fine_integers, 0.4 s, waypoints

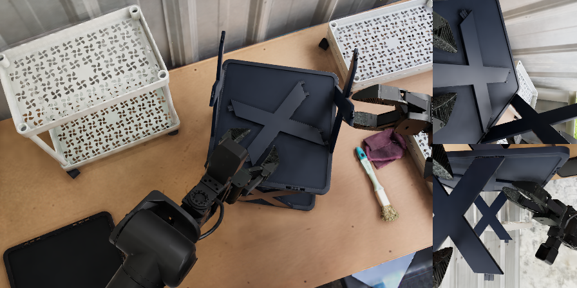R 463 -298 247, 47 88 0, 0 0 100, 91. L 465 -146 173, 49 -73 -48, -83 -56 0, 58. Camera 175 51 1131, 31 -11 -95, -33 -94 0
46316,-29809,24665,4884,19538,19449,9074,46520,-14582,17291,20795,-11055,12360,5785

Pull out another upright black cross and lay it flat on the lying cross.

46438,-29574,24690,4809,19579,19477,4491,46195,-14166,16224,21028,-11108,12082,5810
